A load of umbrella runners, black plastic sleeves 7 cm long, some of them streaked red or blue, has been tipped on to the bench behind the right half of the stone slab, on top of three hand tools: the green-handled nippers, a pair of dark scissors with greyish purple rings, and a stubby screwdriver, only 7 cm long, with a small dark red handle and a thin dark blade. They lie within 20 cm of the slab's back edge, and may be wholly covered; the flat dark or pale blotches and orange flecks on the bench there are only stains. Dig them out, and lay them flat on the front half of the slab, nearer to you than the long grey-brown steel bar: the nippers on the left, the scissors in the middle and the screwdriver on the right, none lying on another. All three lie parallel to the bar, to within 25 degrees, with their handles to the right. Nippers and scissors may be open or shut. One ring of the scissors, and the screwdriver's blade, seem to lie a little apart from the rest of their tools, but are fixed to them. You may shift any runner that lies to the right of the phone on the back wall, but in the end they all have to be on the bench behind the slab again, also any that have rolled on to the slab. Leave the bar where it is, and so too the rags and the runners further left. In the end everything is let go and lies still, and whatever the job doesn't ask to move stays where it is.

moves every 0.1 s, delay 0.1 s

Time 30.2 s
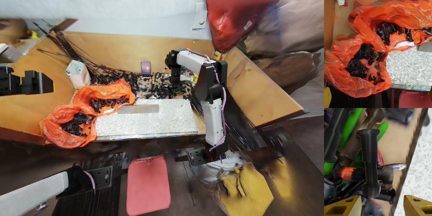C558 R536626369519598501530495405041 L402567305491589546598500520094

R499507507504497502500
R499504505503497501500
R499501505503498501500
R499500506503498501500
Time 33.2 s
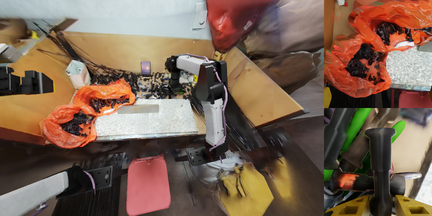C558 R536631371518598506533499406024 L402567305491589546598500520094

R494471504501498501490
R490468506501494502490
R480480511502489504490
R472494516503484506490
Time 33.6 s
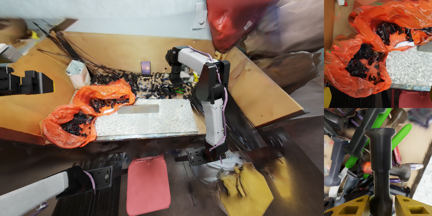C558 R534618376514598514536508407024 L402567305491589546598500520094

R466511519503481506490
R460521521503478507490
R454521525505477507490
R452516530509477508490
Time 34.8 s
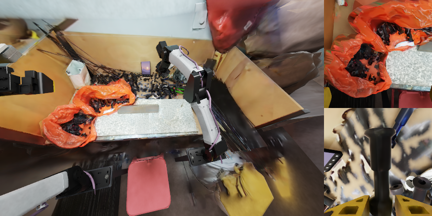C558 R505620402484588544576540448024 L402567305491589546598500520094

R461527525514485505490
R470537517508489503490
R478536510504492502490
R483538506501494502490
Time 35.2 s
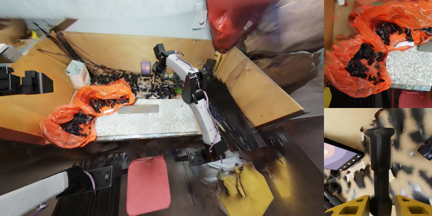C558 R499624408477583551580546461024 L402567305491589546598500520094

R485535503501495502490
R485533503501496502490
R486531502500497502490
R486526503501497502490
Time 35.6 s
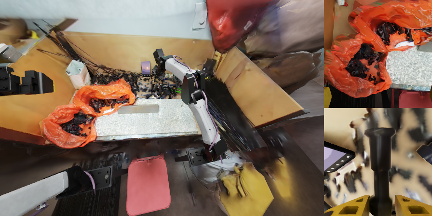C558 R499630408477584550581545461024 L402567305491589546598500520094

R486525503500497502490
R486525502500497502490
R486526501500497502490
R487523501500497502490
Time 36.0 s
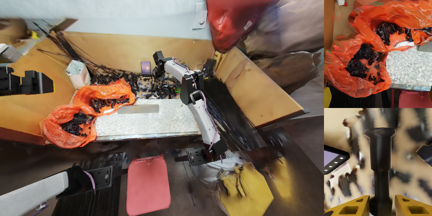C558 R499634408478585549581544461024 L402567305491589546598500520094

R487521501500497502490
R487521501500497502490
R486519501501497503490
R486514502501497503518
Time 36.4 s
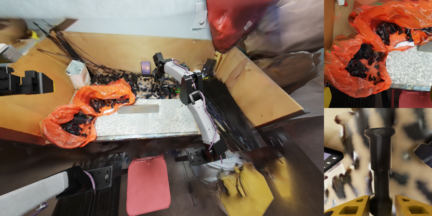C558 R499637408478585548581543460024 L402567305491589546598500520094

R486512502502497503518
R487512501501497503516
R487512501501497503500
R488513500500497502500
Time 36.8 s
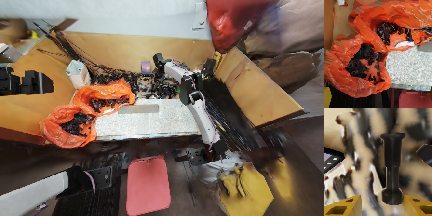C558 R497636409477584549581545462040 L402567305491589546598500520094

R491512499
R495506499
R498497501
R500493503
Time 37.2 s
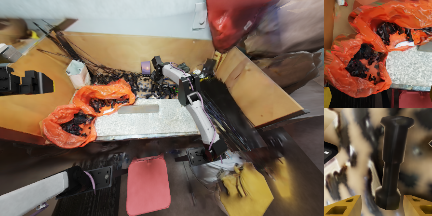C558 R495641408475585547581545463040 L402567305491589546598500520094

R501494502
R501494502
R501497500
R502497500
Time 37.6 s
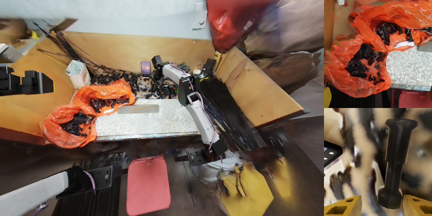C558 R495640408475584548581545463040 L402567305491589546598500520094

R502498500
R502498500
R502498500
R502498500
R501498500
R501498500
R501498500
R501498500
R500498500
R500498500
R500498500
R503488495
R506480490
R510460487500499499500
R511437491502497498500
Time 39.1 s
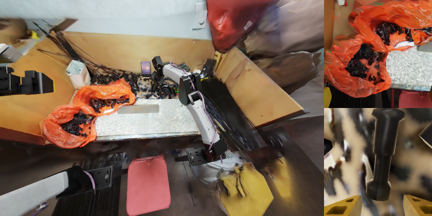C558 R497639405476586545582542462040 L402567305491589546598500520094

R527440481498489492494
R543453467492482484494
R561473453485476479500
R571491445480472476500
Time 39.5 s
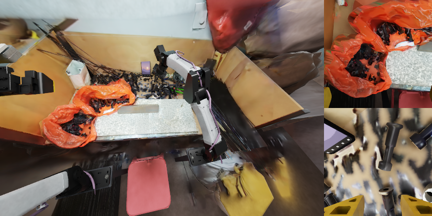C558 R504620400479588542590534473035 L402567305491589546598500520094

R572504439476470475500
R569507437474467477500
R559503441476469481500
R552499446478471485500
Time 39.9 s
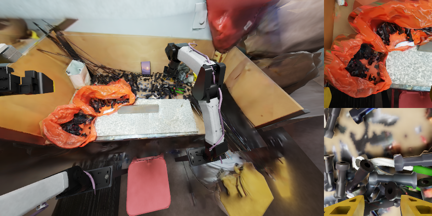C558 R525620386492598517599509495035 L402567305491589546598500520094

R540496457482477489500
R530495467486482492500
R518497476490489495500
R511497483493494497500
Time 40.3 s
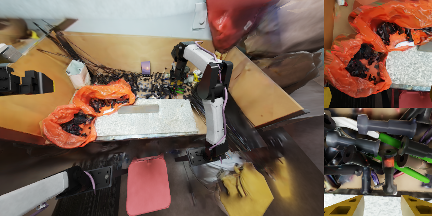C558 R534620378498600503599502513035 L402567305491589546598500520094

R507497487496497498500
R506497490497499499500
R505497491497499499500
R505497492
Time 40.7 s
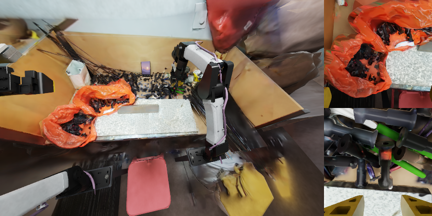C558 R534619376498600501599501516035 L402567305491589546598500520094

R505498493
R504499494
R502500497
hold
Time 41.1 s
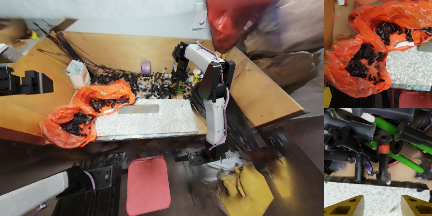C558 R535619375499600500599501516035 L402567305491589546598500520094

hold
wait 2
R500513501
R501525501
R500532502500499500500
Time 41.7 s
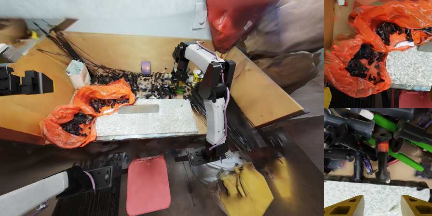C558 R536622373500600497599501516035 L402567305491589546598500520094

R499530507503499501500
R498518511505499502500
R498516511505499502500
R497513511505499502500
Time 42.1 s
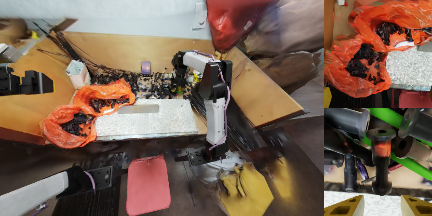C558 R536630372500600496599500517035 L402567305491589546598500520094

R497514509504500502500
R498510508504500501500
R498509508503500501500
R498509507503500501500
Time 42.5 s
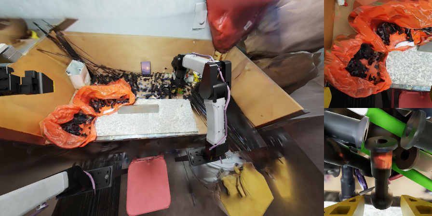C558 R536633373500600497598501517035 L402567305491589546598500520094

R498511506
R499513504
R499513505
R498510505
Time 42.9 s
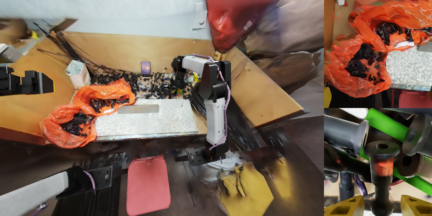C558 R536635373500600498598501517035 L402567305491589546598500520094

R498508505
R499507504
R499507503
R499506503
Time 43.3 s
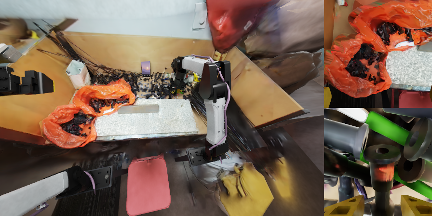C558 R536636374499600499598501517035 L402567305491589546598500520094

R499506503
R499506502
R500505501
R500505500
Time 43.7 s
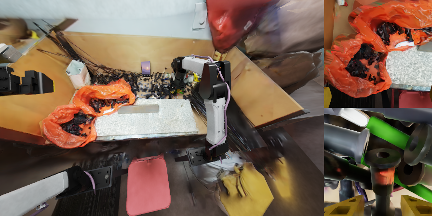C558 R536636374499600500598501517035 L402567305491589546598500520094

R500504500
R500504500
R500504499
R500504499
R500504499
R500503499
R500502500
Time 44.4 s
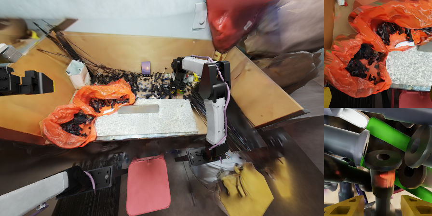C558 R536637374499600500598501517035 L402567305491589546598500520094

hold
hold
hold
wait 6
R500499500500500500465
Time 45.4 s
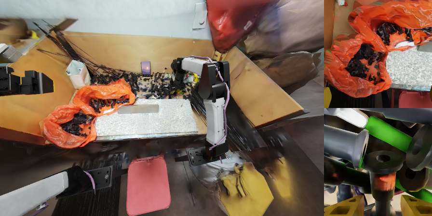C558 R536637374499600500598501517035 L402567305491589546598500520094

R500499500500500500465
R500500499500500500484
R500500500500500500484
R500500499500500500484
R500488499
R500476499
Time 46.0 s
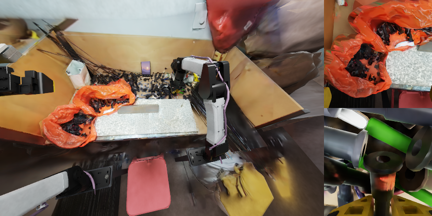C558 R536637374499600500598501517016 L402567305491589546598500520094

R500461500
R499451500
R486459500502501502490
R473472499503502503490
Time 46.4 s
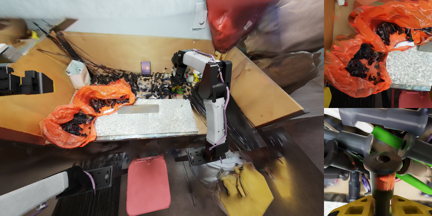C558 R535624378498600504598502517016 L402567305491589546598500520094

R470486497502503503490
R460494499503503505490
R455499504504504506490
R452503508505505507490
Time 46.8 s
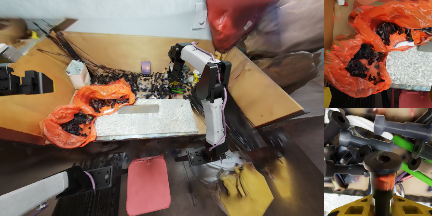C558 R525620378496600508599503516016 L402567305491589546598500520094

R462503508504505506490
R461501508506505507490
R459499511508506508490
R452498514510506510490
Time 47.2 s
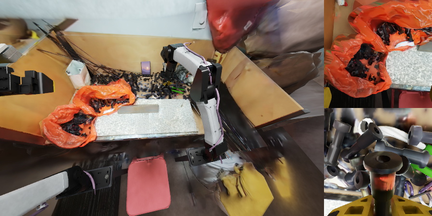C558 R515621380492599512599507513016 L402567305491589546598500520094

R458499513508505509490
R457500513509504509490
R456499515509505510490
R451498517511505511490
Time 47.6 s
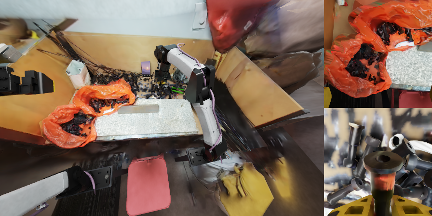C558 R503621383486597520599512511016 L402567305491589546598500520094

R457497514510504510490
R456500513510504510490
R455502515510505511490
R458503517510505510490
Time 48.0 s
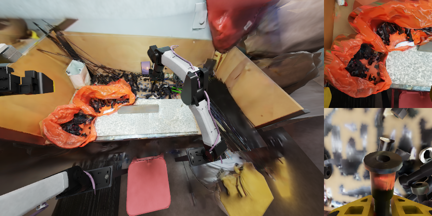C558 R492622386479594528598519510016 L402567305491589546598500520094

R466513514508504508490
R475520511505503505490
R484516509504503504490
R489520508503503502490
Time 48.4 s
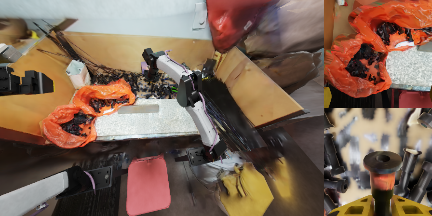C558 R485627388476592531597522509016 L402567305491589546598500520094

R491520506502502501490
R492521505502502501490
R492520503
R493518502
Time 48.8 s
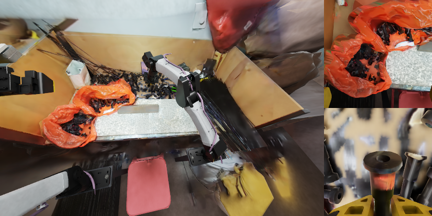C558 R485632388477592531597522507016 L402567305491589546598500520094

R492514503
R492512504
R491511504502500501490
R492511503
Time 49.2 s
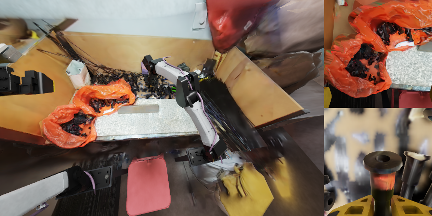C558 R485636388477592531597522507016 L402567305491589546598500520094

R492511503
R493507502
R492504502
R493504502
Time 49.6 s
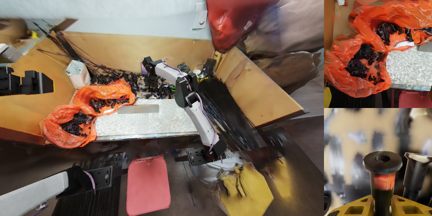C558 R484638389477592531597522507016 L402567305491589546598500520094

R493504501502501501516
R494504501501500501516
R494504501502500501514
R496505499
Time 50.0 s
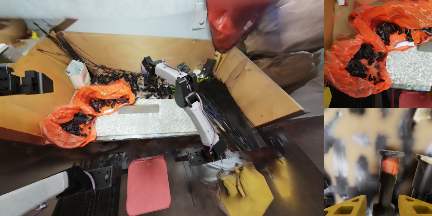C558 R483638389476592532597522508031 L402567305491589546598500520094

R497505500
R501503498
R503502499
R503502499
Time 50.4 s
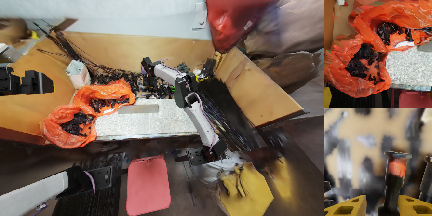C558 R482638389476591533597523508031 L402567305491589546598500520094

R503502498
R503502498
R503502498
R503502498
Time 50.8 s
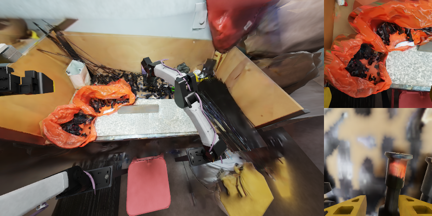C558 R482638390475591534597523508031 L402567305491589546598500520094

R503502498
R503501497
R502501497
R502501497
R502501498
R502501499
R501501498
R501501498
R501501498
R502501499
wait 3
R503490495
R506479491
R512460489500494497500
R513438495504487496500
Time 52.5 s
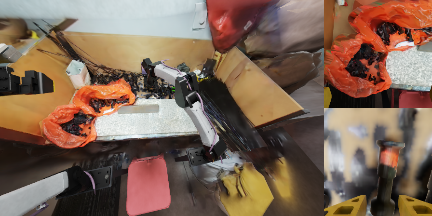C558 R486640384481594527598518507031 L402567305491589546598500520094

R519434499508473494486
R526434503512462493486
R534444503513454492492
R535456502512450491500
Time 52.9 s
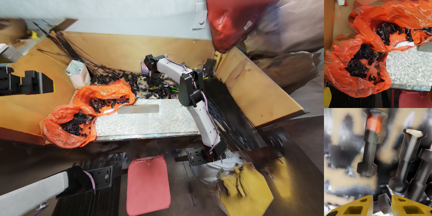C558 R495630379486597520594506534018 L402567305491589546598500520094

R532467502511446491500
R529472501510444492500
R529472500510443493500
R530469501510443494500
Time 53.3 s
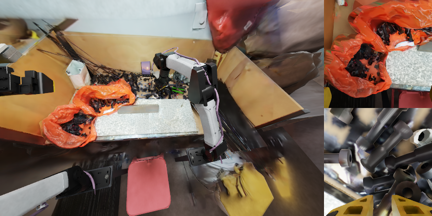C558 R509629374492599511567497574018 L402567305491589546598500520094

R529467503510443496500
R529468504509443497500
R530471503508442497500
R531474501507442497500
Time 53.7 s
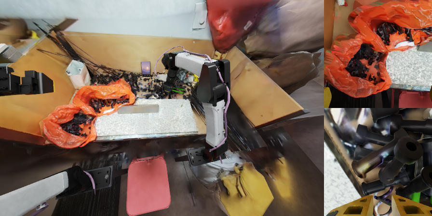C558 R521626369495600505521496598018 L402567305491589546598500520094

R530475500506444498500
R528475501506446498500
R520476504506456500500
R512477507507465501500
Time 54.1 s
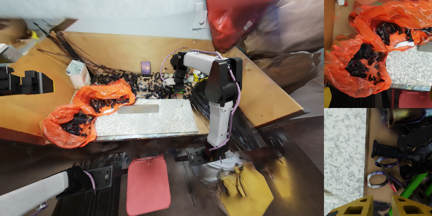C558 R532625364499600499473501596018 L402567305491589546598500520094

R503479509507477503500
R498480510507486504500
R495480511508492505500
R495480512508496505500
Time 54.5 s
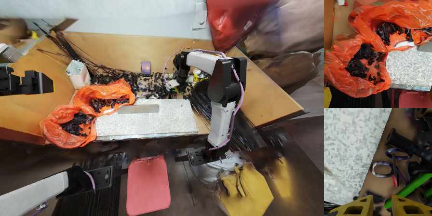C558 R534625363500600497456502590018 L402567305491589546598500520094

R495480513508497505500
R495480514509498505500
R494481513508499505500
R494485512507499505500
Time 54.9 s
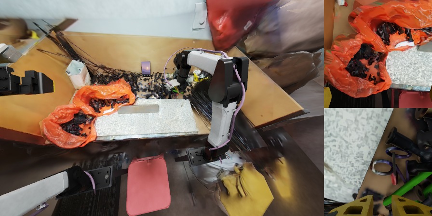C558 R535622364499600500455499589018 L402567305491589546598500520094

R494492510505500504500
R495498506502500502500
R497500503
R499501502
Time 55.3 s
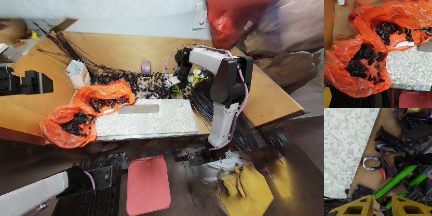C558 R533619366495600505454493589018 L402567305491589546598500520094

R500503500
R500505498
R500505498
R500505498
R500505498
R500504498
R500504498
R501504498
R498505501500507501525
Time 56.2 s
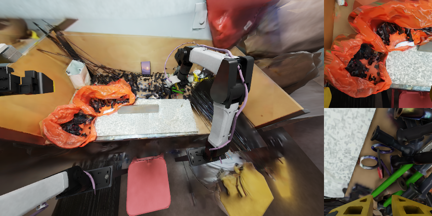C558 R533618367495600505454493589018 L402567305491589546598500520094

R496504504501514503525
R492504508503526506513
R489505512505535509500
R487506514506542512500
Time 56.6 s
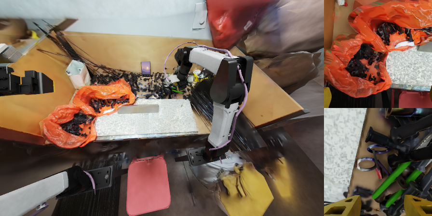C558 R532619369493599508472490595042 L402567305491589546598500520094

R486504516506545514500
R484499518507546515500
R482495520508547517500
R481494520507546518500
